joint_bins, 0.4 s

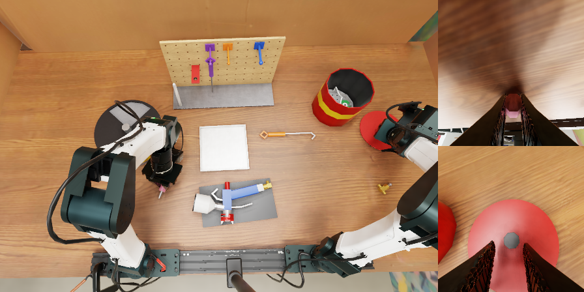R joints -38 110 60 -1 -7 -7, 376 -518 46, 56 -28 -78, -47 -88 -1, 37. L joints -13 112 62 -65 -3 6, 221 205 16, -38 13 -91, -34 -94 1, 18. Camera 68 26 801, 34 0 -94, -3 -100 -1

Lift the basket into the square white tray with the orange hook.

137 106 133 101 131 108 99 128 128 128 128 128 128 0
